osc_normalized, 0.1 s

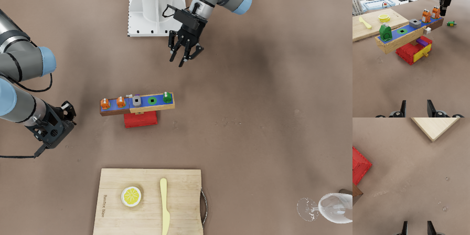R 559 -299 76, -14 13 -98, 71 -67 -19, 36. L 317 64 88, 54 -42 -73, -61 -79 0, 38. Camera 848 10 803, -39 5 -92, 5 100 4

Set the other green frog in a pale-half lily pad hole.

[-0.024, -0.055, -0.001, -0.072, 0.039, -0.062, 0.20, 0.000, 0.000, 0.000, 0.000, 0.000, 0.000, 0.15]
